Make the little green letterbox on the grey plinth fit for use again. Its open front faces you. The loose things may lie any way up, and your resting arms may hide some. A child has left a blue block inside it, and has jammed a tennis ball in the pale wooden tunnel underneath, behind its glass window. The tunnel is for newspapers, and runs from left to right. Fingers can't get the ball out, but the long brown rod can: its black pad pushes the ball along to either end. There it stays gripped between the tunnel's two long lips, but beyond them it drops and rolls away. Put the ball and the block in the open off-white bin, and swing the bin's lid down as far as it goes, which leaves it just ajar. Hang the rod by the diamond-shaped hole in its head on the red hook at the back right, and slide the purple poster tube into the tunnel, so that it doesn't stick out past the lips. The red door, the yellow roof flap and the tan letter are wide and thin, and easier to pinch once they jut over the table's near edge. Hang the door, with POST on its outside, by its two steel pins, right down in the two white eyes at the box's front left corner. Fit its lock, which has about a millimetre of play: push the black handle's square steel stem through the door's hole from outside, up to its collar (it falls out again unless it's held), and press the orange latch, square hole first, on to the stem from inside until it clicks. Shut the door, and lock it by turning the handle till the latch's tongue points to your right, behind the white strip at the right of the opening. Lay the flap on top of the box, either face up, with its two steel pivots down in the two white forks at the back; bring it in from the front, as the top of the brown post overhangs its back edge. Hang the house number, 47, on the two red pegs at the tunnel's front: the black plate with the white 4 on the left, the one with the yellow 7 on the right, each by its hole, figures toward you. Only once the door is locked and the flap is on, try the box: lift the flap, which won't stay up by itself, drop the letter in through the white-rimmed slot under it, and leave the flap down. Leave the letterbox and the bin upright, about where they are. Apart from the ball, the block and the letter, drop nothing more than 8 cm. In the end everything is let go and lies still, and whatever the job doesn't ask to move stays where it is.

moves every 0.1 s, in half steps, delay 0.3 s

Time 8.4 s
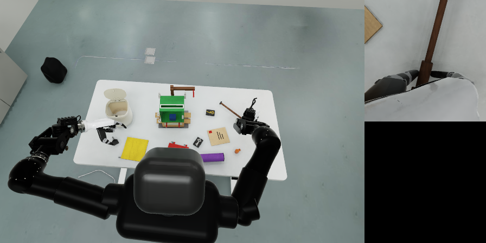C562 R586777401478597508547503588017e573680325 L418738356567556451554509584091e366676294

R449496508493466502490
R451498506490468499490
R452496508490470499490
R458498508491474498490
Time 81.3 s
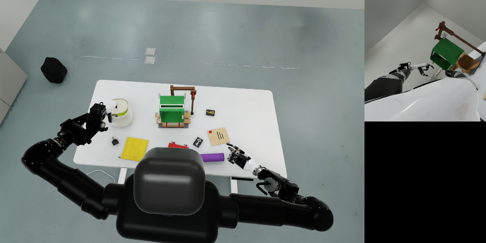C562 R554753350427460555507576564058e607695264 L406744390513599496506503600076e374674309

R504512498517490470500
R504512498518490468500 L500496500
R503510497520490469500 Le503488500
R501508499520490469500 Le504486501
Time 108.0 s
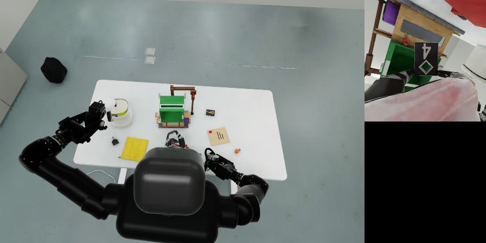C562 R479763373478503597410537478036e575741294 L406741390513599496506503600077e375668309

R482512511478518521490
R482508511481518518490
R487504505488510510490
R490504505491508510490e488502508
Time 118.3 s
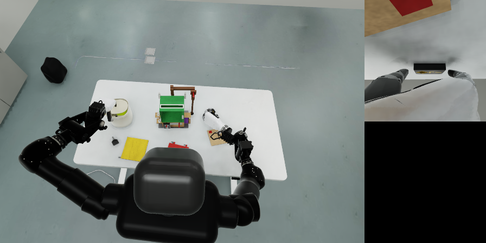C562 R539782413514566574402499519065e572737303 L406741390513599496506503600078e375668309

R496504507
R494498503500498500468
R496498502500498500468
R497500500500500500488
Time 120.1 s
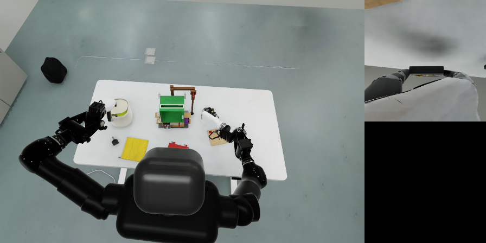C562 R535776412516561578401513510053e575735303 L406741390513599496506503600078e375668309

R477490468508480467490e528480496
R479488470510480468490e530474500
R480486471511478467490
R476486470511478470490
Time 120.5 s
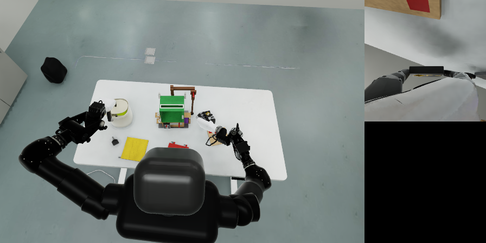C562 R529775405518552584407536498053e578734301 L406741390513599496506503600078e375668309

R476488470511478470490
R476488467511476470490
R475488469513476471490e523468510
R476488470512476473490e523464513
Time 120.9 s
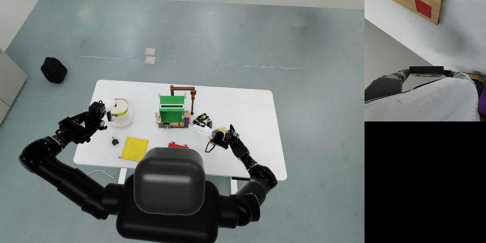C562 R524773399515541590419557488053e583730301 L406741390513599496506503600078e375668309

R477486471513474471490
R477486471514474472490
R475490471512474475490
R475490471513472477490e514462518
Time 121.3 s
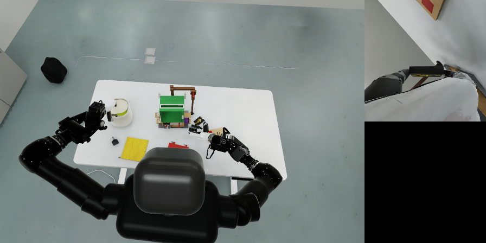C562 R518771392506531595435574480053e586725302 L406741390513599496506503600078e375668309

R476490473513472477490e514456521
R479490475514472475490
R475490477515470478490
R473492476512468481490
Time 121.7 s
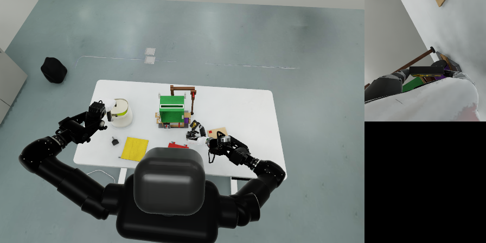C562 R513770385491522597454586476053e588721304 L406741390513599496506503600078e375668309

R476492478512470481490e504454525
R475492480513470480490e500448530
R477490484516468479490
R475494486513468482490
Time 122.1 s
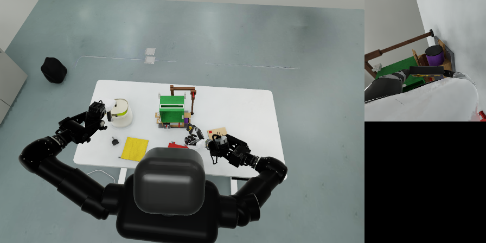C562 R507769380472516595474594477053e589715307 L406741390513599496506503600078e375668309

R477498487511468483490e488456527
R476500491512468481490e482448535
R477498501513470482490
R478500504512474484490
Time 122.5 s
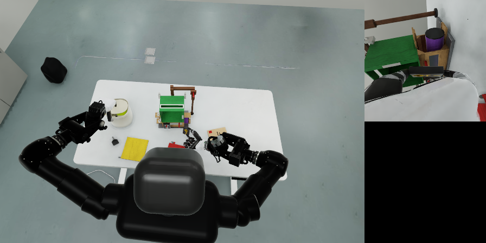C562 R502768375453512587492598482053e588707312 L406741390513599496506503600078e375668309

R482506508509478484490
R483508509508480485490e469464531
R490504508505488491490e476464524
R492500509504492493490
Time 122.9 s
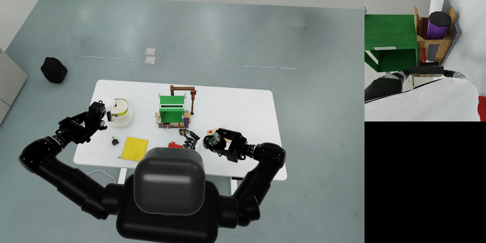C562 R498769375437512577508599490053e584700318 L406741390513599496506503600078e375668309

R492504509504492493490
R491506510504490493490
R492506509504492493490e477478517
R492504509505492494490e475474515
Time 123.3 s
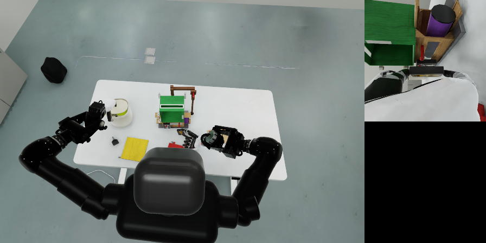C562 R496770377431514571515599495053e580695322 L406741390513599496506503600078e375668309

R496500507504494496490
R499498504
hold
hold
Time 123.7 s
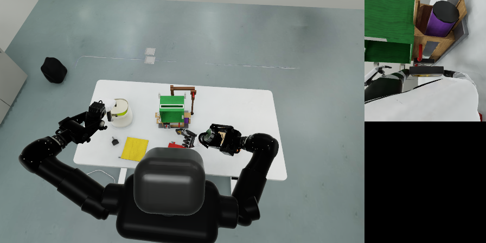C562 R494772378428515568520598498053e576692325 L406741390513599496506503600078e375668309

hold
R502500504
R503502508500502503490
R503502508
R505504507500504503490
R502502510
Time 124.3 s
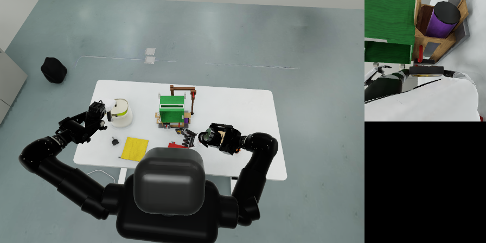C562 R494771379428515567520598499053e575692325 L406741390513599496506503600078e375668309

R502500510e490490505
R499498510e489488506
R500498511
R499500510
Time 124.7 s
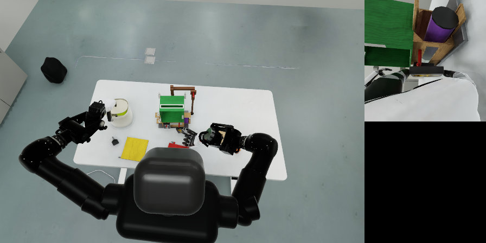C562 R495772380429514569518598499053e575693325 L406741390513599496506503600078e375668309

R499500510
R499500510
R500500511
R500500511
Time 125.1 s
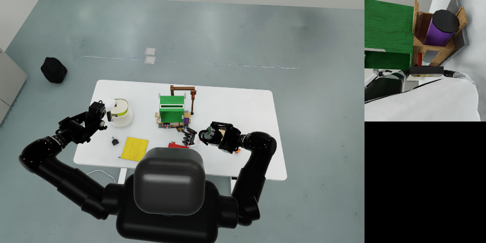C562 R495772382429514569518598499053e573691326 L406741390513599496506503600078e375668309

R500500511
R500500511
R500500511
R500500511
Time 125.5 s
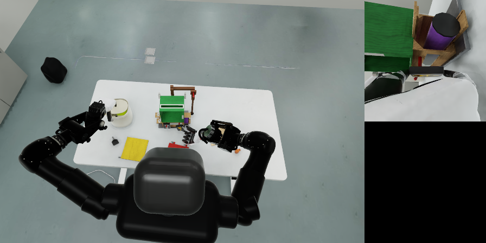C562 R495772384429514569518598499053e572691327 L406741390513599496506503600078e375668309

R499500510
R499500510
R500502508
R500504508
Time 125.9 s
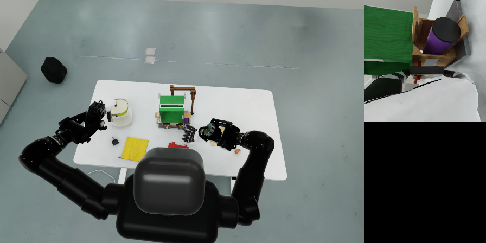C562 R495772387429514569518598499053e571692327 L406741390513599496506503600078e375668309

R499506507
R500500500
R500500500
hold
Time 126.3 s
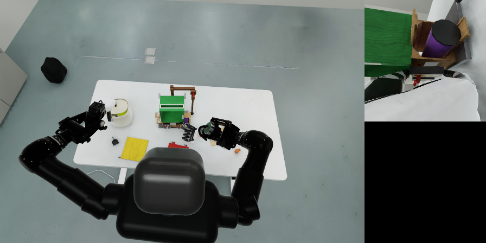C562 R494772388429514569518598498053e571692327 L406741390513599496506503600078e375668309

hold
hold
hold
R500500500500500500518
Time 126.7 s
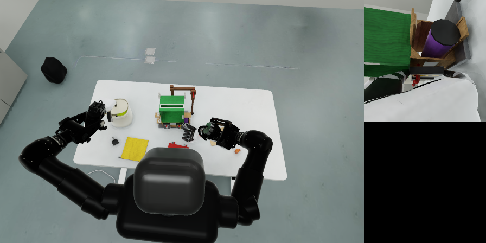C562 R494773388429514569518598499053e570692328 L406741390513599496506503600078e375668309

R500500500500500500518
R500500500500500500508
hold
hold
hold
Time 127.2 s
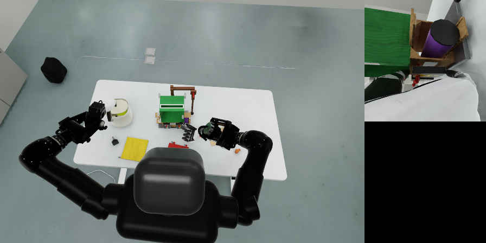C562 R494773388429514569518598499061e570692327 L406741390513599496506503600078e375668309

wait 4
L510504495498502496509
R500500497 L519508488496506496509
R501498496 L523512486496508496505
R503500494 L525512485497508497500
R504498498 L523510486497508497500
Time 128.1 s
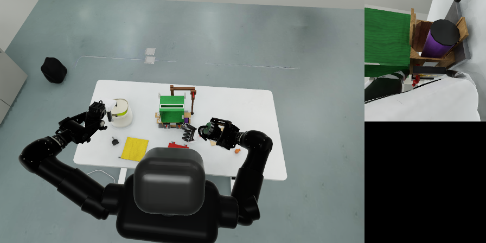C562 R494773388429514569518598499061e570692327 L407742390514599495507504600082e375668309

R504498498 L523510486497508497500
R503500497 L523512486497508497500
R504500498 L526512486496510496500
R504500498 L526512486494508497500
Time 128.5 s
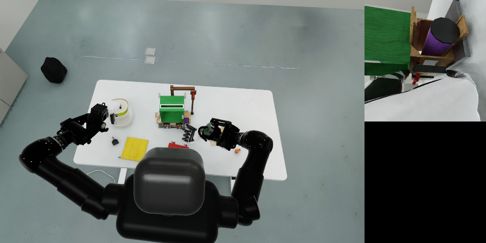C562 R494773387429514569518598499061e571692327 L412744387516598492513506599084e375669310

R506500497 L525512485496508499500
R504500496 L526512483496510499500
R503500497 L525512485497508497500
L517508491
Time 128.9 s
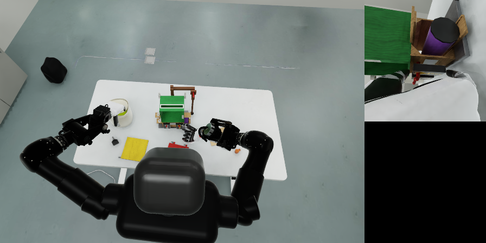C562 R495773387429514569518598499061e571692327 L417746384518598488519508598084e376669310

R504500498 L517508491497506497500
R506500497 L522510488497508497500
R506500497 L525510485496508499500
R503500497 L526512483494508497500
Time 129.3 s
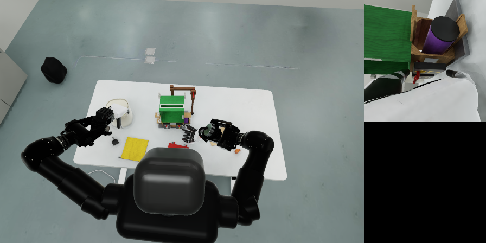C562 R495773386429514569518598499061e572692327 L421747382519597486523510597084e376669311

L526512483494508497500
R503500497 L526512483497508497500
R503500497 L526510483497508497500
R504500498 L517508491497506497500
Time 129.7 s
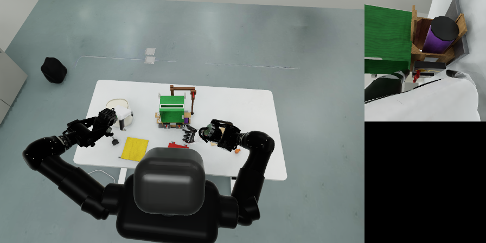C562 R495772386429514569518598499061e572692327 L425749379519596482528512595084e377670312

R503500497 L517508491497506497500
R503500497 L521508489497506500500
R501500496 L525510485496508499500
R503500497 L528510482497508497500
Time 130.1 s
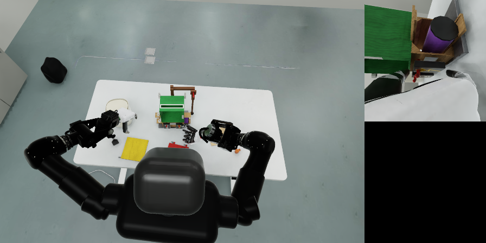C562 R495772385429514569518598499061e572692327 L429751376520596479533513593084e377670313

R501500496 L526512483497508497500
R503498497 L526512483497508497500
R501500496 L525510485496508499500
L517506491496506499500
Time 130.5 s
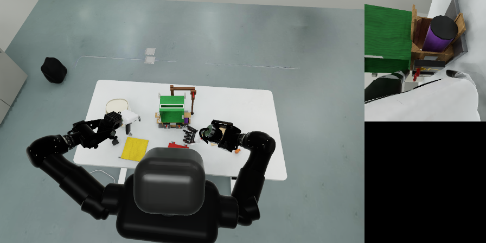C562 R495772385429514569518598499061e573692326 L434753374520595476538515591084e378671314

R501500499e496490502 L518506489497506497500
R503500497e496490502 L521508489497506497500
L526512483497508497500
R500500497 L526512483497508497500
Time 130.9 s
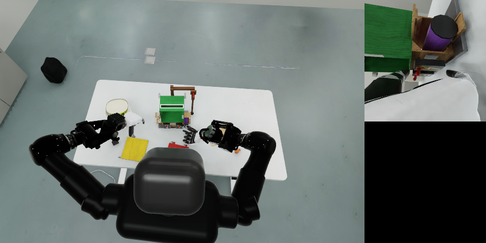C562 R496772384429514569518598498061e573691326 L438754371520594473542517589084e379671316

R503500497 L526512483496508499500
R503500497 L528510485496508499500
R504500498 L528510485497508497500
L516506488497506497500
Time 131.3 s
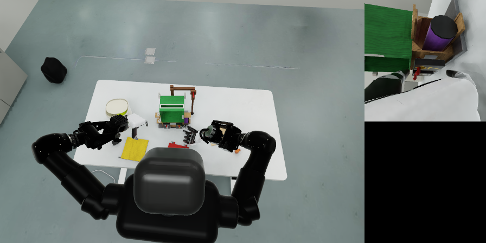C562 R496772384429514569518598499061e573690326 L442756369520593470547518587084e381672318

L516508488496506499500
R504498498 L522510488497506500500
R504498498 L526510486496508499500
R504500498 L528510485497508497500
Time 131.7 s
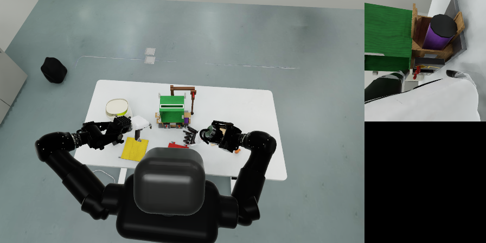C562 R496772384429514569518598499061e573690326 L446757366520592467551519584084e382673320

L526510486497508497500
R503500497 L526510486496508499500
L526510486496508499500
L517508491
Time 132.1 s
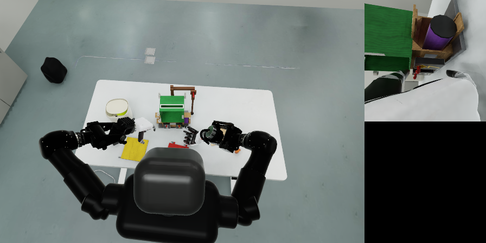C562 R496772383429514569518598499061e573690326 L451759363519591464555520581084e384674322

R501500499 L518508495499506499500
R503498497 L524508495499508499500
L528510493497508500500
R503500500 L528510493497508500500
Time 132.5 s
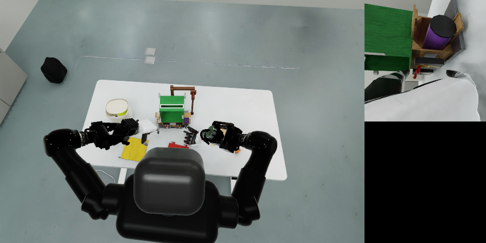C562 R497772383429514569518598499061e574690326 L455761361518590461559521578084e387675324

R501500499 L529510492497508500500
R503500497 L529512492497508500500
L528512493497510500500
R503500497 L527512495497510500500
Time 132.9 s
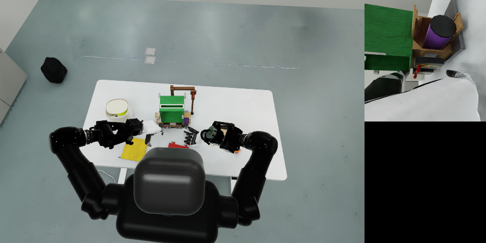C562 R497772383429514569518598499061e574690326 L461763360516590459563522574084e390676327

L528512499499508501500
R503500497 L528512499499508501500
L530512500499510501500
R503500500 L528512502497510503500
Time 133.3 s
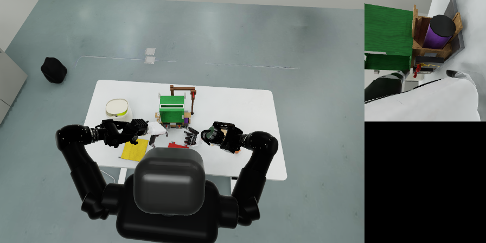C562 R497772382429514569518598499061e574690326 L466765359514589457568523570084e394678330

R501498499 L528512499497508503500
R503498497 L527514500499508501500
L527516500499508501500
L524520500497506503500
